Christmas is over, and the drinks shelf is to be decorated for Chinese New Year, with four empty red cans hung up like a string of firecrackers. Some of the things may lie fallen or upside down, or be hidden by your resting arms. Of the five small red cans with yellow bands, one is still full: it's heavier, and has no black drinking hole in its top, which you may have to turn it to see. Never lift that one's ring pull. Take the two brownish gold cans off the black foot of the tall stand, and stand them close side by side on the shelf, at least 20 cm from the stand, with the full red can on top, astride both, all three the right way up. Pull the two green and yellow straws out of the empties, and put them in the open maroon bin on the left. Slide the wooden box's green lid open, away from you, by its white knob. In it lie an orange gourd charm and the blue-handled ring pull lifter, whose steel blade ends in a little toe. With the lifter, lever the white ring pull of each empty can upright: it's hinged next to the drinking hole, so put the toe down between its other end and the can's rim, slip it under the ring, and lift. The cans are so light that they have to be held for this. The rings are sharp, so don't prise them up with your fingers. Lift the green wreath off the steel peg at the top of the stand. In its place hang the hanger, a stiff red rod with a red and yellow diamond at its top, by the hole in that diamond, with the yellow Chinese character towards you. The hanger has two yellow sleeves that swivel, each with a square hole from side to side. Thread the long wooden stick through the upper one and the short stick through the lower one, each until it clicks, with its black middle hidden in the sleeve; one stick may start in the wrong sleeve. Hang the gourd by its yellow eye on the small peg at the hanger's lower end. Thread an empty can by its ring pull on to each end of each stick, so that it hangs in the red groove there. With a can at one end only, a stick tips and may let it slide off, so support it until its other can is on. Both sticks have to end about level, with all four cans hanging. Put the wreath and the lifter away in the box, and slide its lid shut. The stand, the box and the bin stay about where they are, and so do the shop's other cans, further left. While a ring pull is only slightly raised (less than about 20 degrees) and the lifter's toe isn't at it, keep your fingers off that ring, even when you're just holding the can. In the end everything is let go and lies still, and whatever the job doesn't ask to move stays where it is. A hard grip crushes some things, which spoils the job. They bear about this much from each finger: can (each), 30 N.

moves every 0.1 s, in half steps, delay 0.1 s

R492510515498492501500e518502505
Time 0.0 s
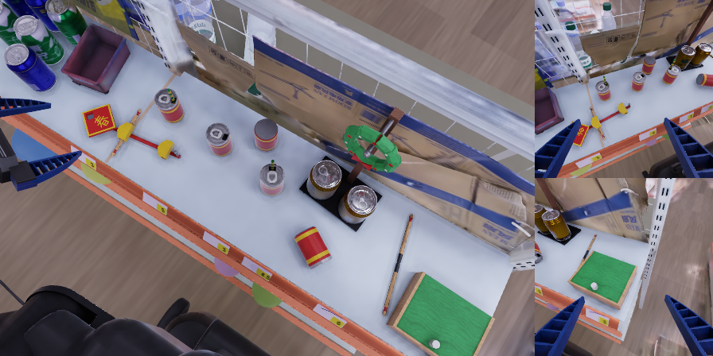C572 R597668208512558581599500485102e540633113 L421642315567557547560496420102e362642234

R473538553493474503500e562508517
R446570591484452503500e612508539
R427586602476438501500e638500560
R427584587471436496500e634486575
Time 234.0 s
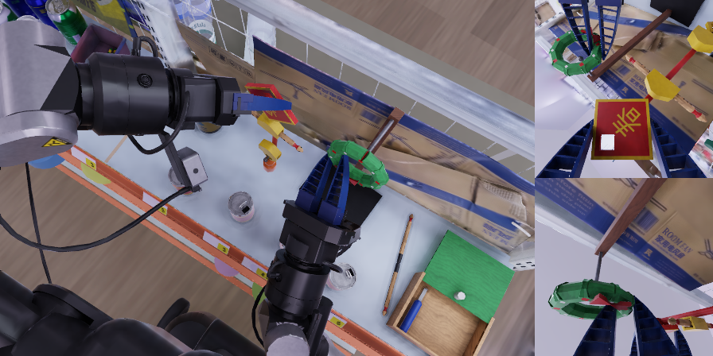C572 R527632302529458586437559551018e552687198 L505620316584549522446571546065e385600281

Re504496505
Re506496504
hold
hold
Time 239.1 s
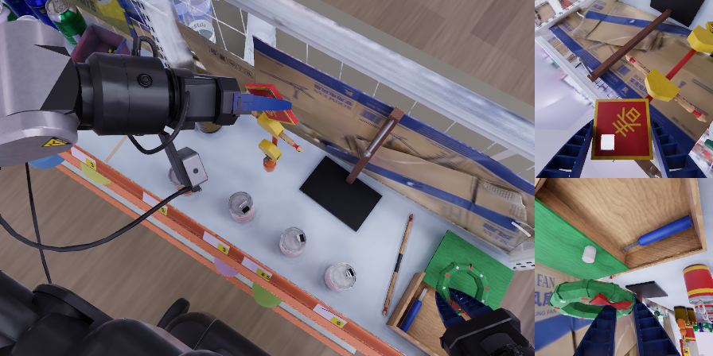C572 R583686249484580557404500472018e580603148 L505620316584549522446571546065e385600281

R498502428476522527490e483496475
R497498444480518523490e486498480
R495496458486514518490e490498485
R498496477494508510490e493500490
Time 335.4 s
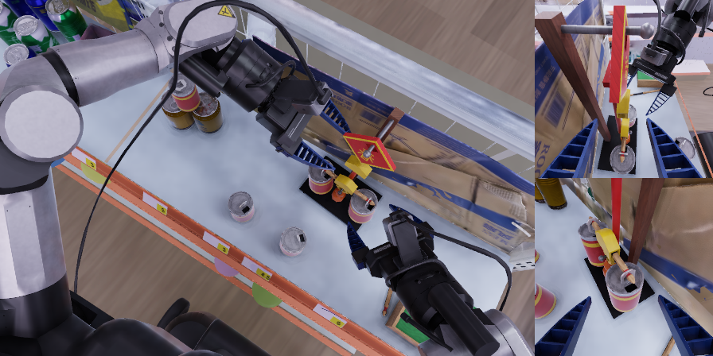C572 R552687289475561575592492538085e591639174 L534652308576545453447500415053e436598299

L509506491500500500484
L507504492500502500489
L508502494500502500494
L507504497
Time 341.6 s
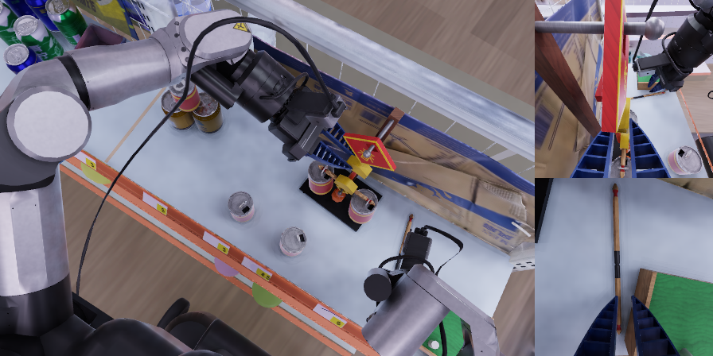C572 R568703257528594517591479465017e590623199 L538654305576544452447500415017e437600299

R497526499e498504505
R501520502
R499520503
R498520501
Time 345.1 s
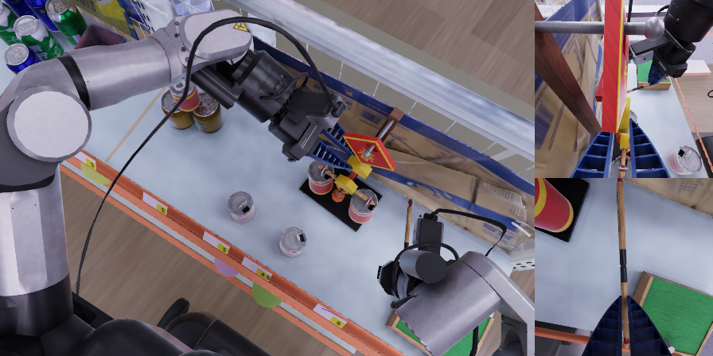C572 R567691260515597517597489478006e590617195 L538654305576544452447500415017e437600299

hold
R502500499e500500500
R503498501500496500495e500498500
R506492504499490498495e499496498
R509484509499484498495e500494496
R511476513502480499495e499492494
R513472514504478498495e500490491
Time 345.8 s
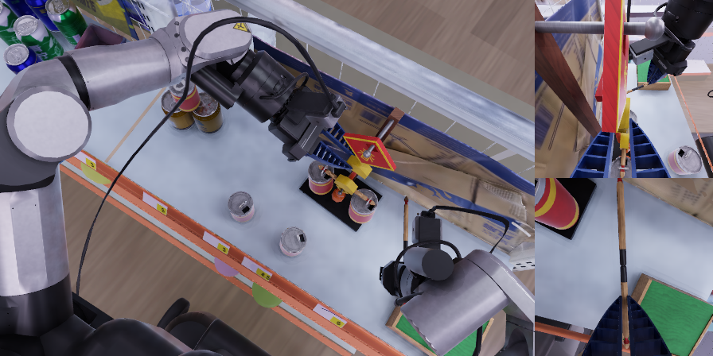C572 R568688261513598518599488489006e590616194 L538654305576544452447500415017e437600299

R514468515504474498495e500488491
R513464518503470496495e500488491
R517460521505470496495e500486491
R516458519505466496495e499486489
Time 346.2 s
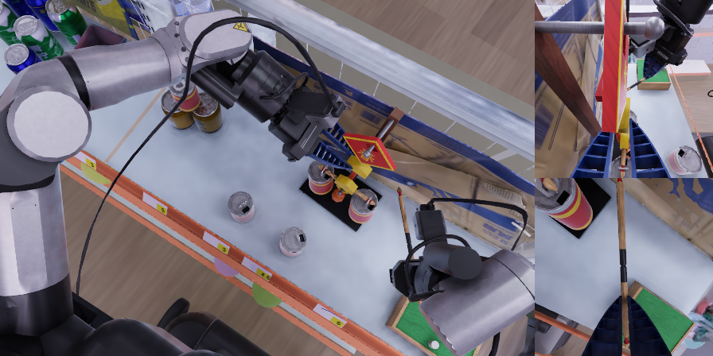C572 R570682264511597522598487511006e590614192 L538654305576544452447500415017e437600299

R517454521507464497495e500486487
R515452522507464497495e499486485
R516450519506464495495e498484487
R515450517508464494495e498484487
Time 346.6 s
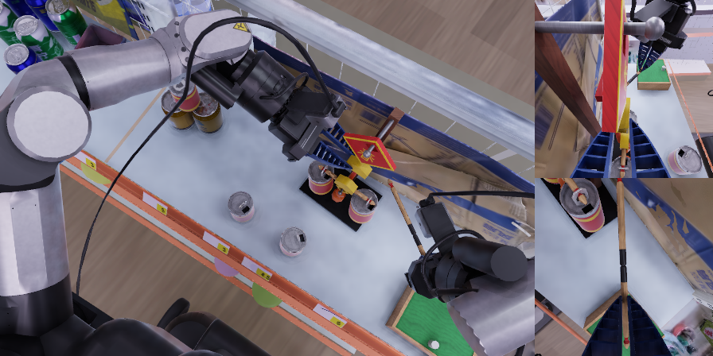C572 R573673268507596528591483537006e590612190 L538654305576544452447500415017e437600299

R515450517510466493495e499486485
R515450517509466491495e498488487
R512452516509466491495e498488487
R511454513510468493495e498488487
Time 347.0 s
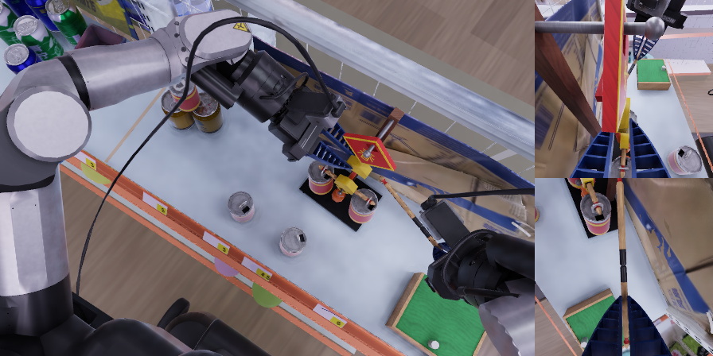C572 R576664271504594534577475559006e590609187 L538654305576544452447500415017e437600299

R512456510508472494495e498490487
R512460510507476492495e497490490
R508466507507480492495e498492492
R505472506506484495495e498494492
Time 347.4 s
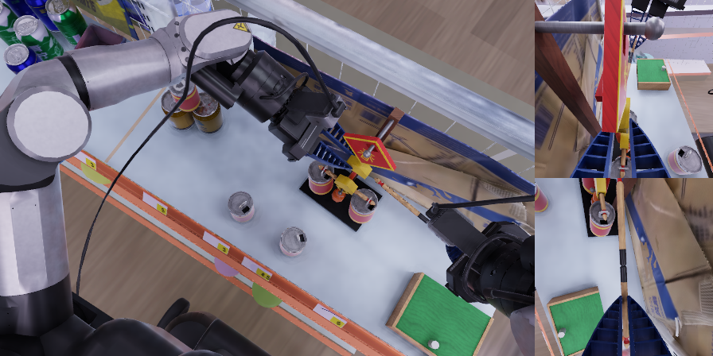C572 R577657273501592540563468571006e590607185 L538654305576544452447500415017e437600299

R504478505505488497495e499496494
R504486503504494498495e498496496
R503494501e499498498
hold
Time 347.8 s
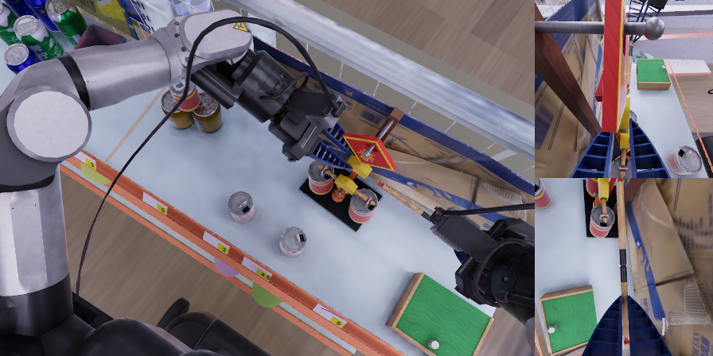C572 R578654273500591542559466573006e590607185 L538654305576544452447500415017e437600299

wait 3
R499500503
R496502506501500502495
R493502508
R493504508501500502495
R491504509
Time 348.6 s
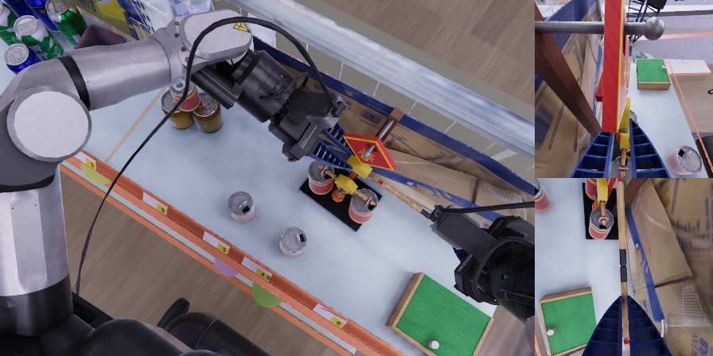C572 R577654275499590543559466573006e590607185 L538654305576544452447500415017e437600299

R491502509
R488502508
R488500508
R488502508
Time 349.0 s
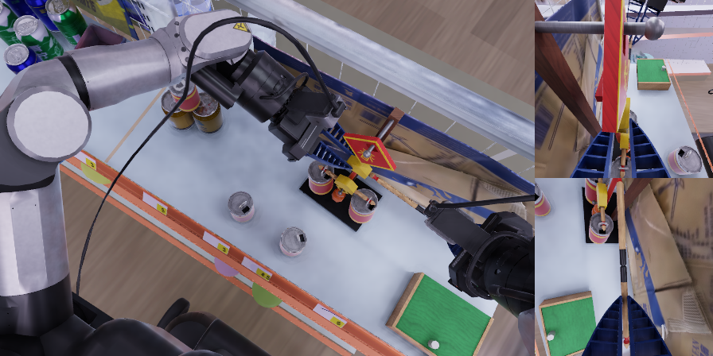C572 R575654276499590543559466573006e590607187 L538654305576544452447500415017e437600299

R488502508
R482500513
R477500516
R476500519
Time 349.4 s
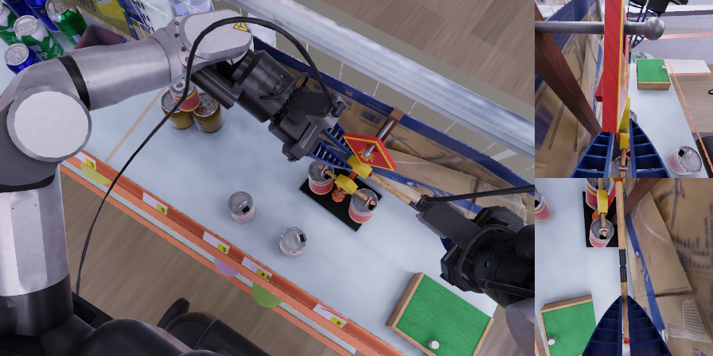C572 R572654279499590543559466573006e589607190 L538654305576544452447500415017e437600299

R476500519
R474500519
R474500519
R480500514
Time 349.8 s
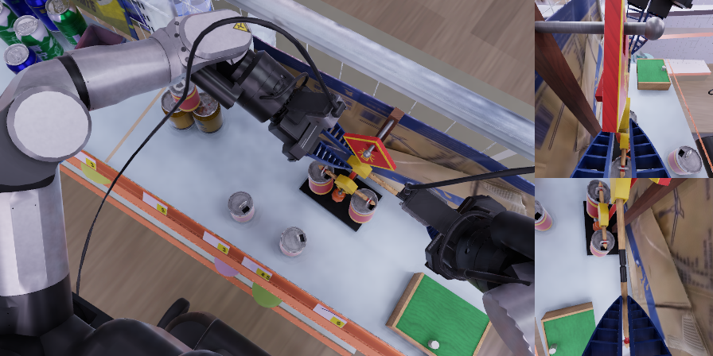C572 R567654282499590543559466573006e588607195 L538654305576544452447500415017e437600299

R478500515
R479500517
R476502519
R476502519
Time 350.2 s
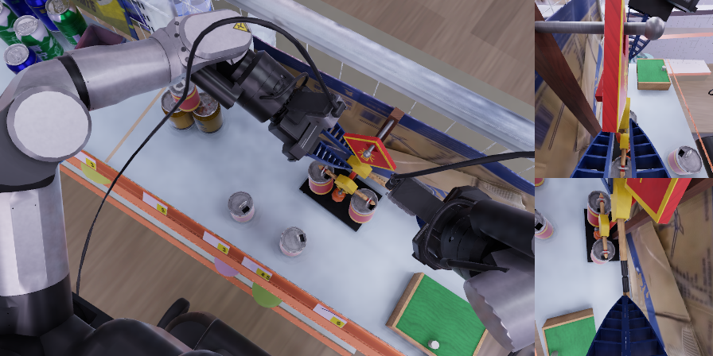C572 R563654286499590543559466573000e587607200 L538654305576544452447500415017e437600299

R475500517
R477500516
R480500514
R482500513
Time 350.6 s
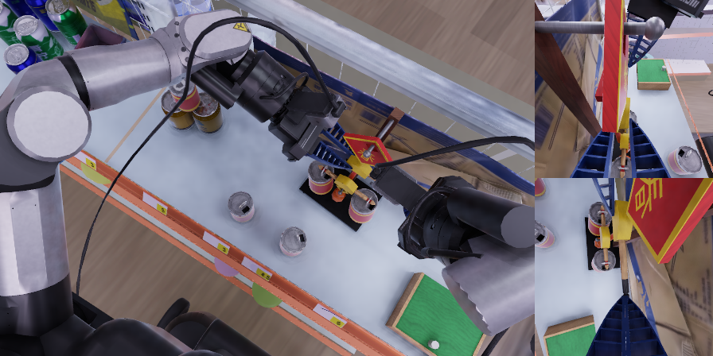C572 R558654289499590543559466573000e585607204 L538654305576544452447500415017e437600299

R484500512
R484500512
R486502511
R487502511
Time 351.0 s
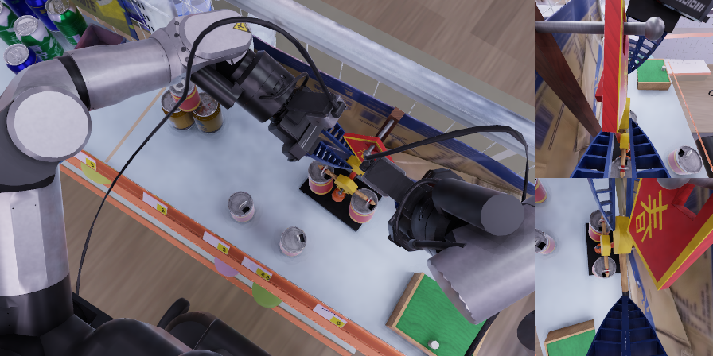C572 R555653291499590543559466573000e584607207 L538654305576544452447500415017e437600299

R488500508
R488500508
R490500507
R492502506
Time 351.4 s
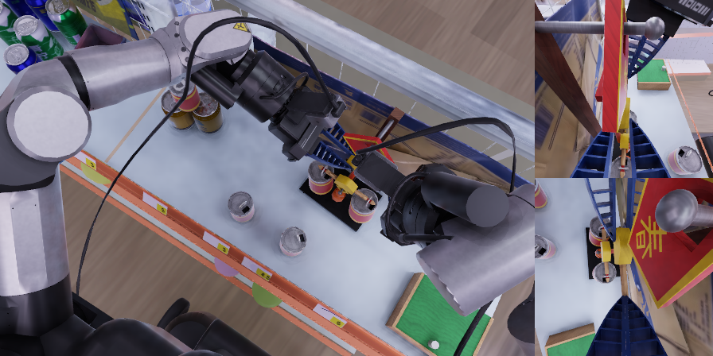C572 R553653293499590543559466573000e583607210 L538654305576544452447500415017e437600299

R492502506
R492502506
R494500505
R495500503
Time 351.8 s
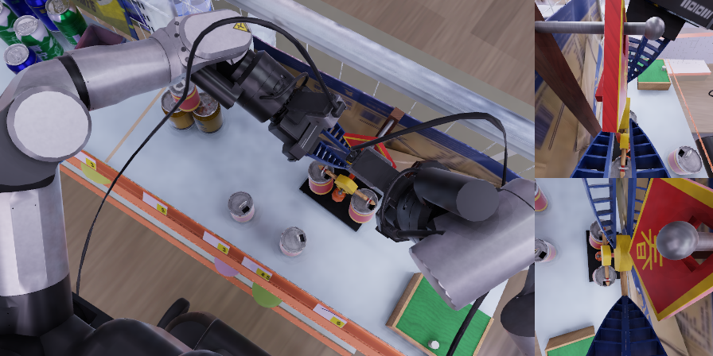C572 R552653294499590543559466573000e582606211 L538654305576544452447500415017e437600299

R493500503
R494502505
R494502505
R495502503
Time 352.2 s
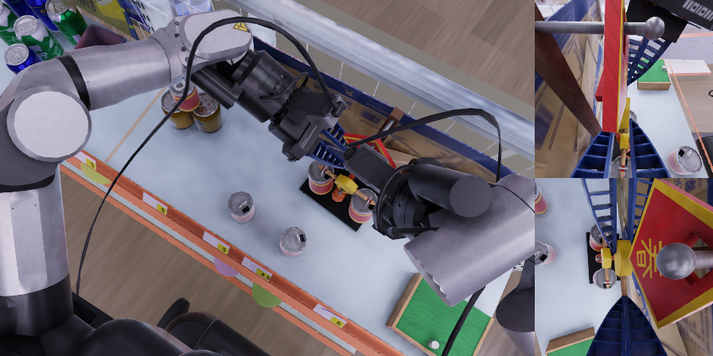C572 R551653295499590543559466573000e581606212 L538654305576544452447500415017e437600299

R495502503
R495502503
R495502503
R495502503
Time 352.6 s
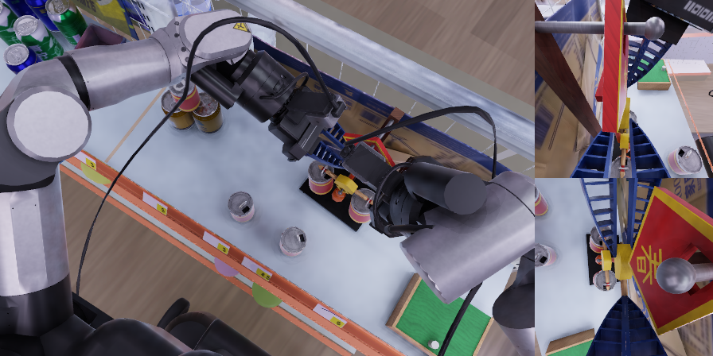C572 R550653296499590543559466573000e581606213 L538654305576544452447500415017e437600299

R495502504
R496502502
hold
hold
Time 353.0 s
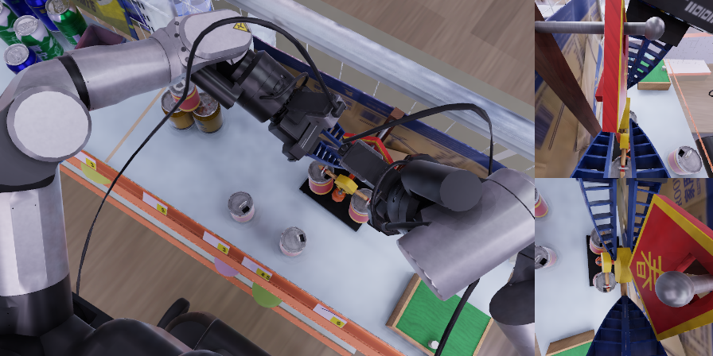C572 R549653296499590543559466573000e580606214 L538654305576544452447500415017e437600299

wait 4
R499500498500498500528
R499498498500498500528
R499496498500500500520
R502494499
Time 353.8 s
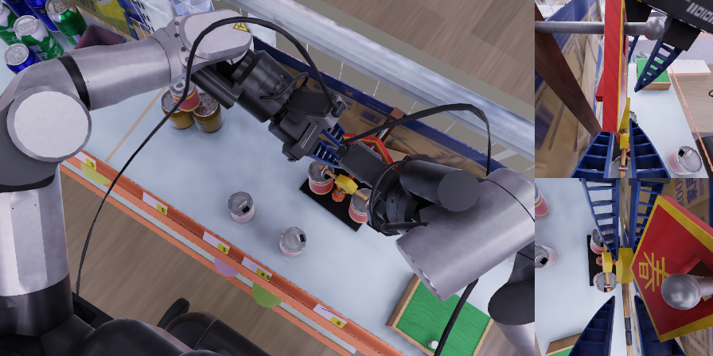C572 R549653296499590543559466573027e581606213 L538654305576544452447500415017e437600299

R511496495505498502500
R519500489511496504500
R525504483512494506500
R525504483512494506500
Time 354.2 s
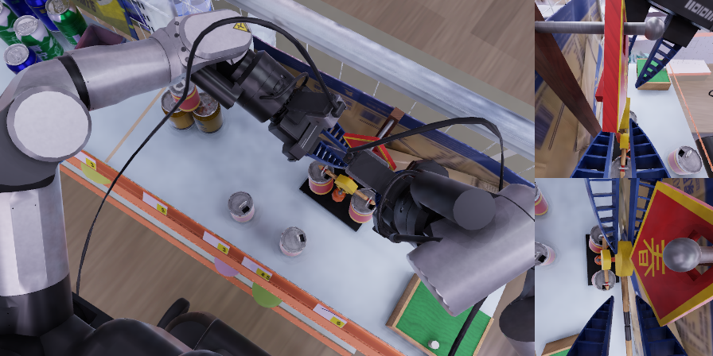C572 R552654294496588547557463573028e584607207 L538654305576544452447500415017e437600299

R526504485512496506500
R524504486512496506500
R524504486511496504500
R524502486511496504500
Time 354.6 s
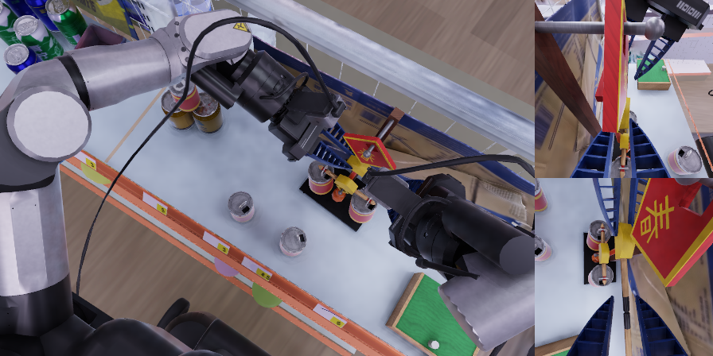C572 R556655291492584554556459572028e588610198 L538654305576544452447500415017e437600299

R520502486509496505500
R519502489508496503500
R517502489508496503500
R514500491505498502500
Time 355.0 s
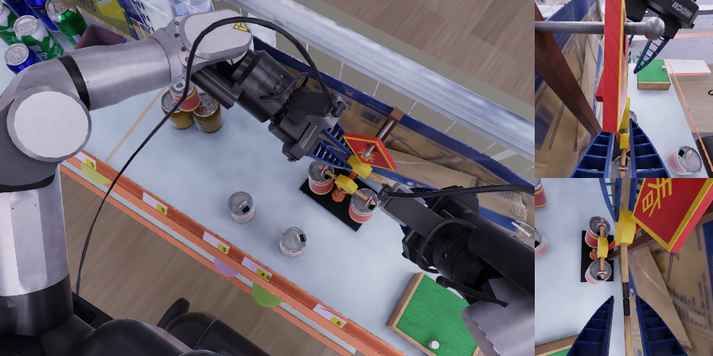C572 R560655289488580558554456572028e590611190 L538654305576544452447500415017e437600299

R514500493505500502500
R511500495508498503500
R512500492505498502500
R512500492505498502500
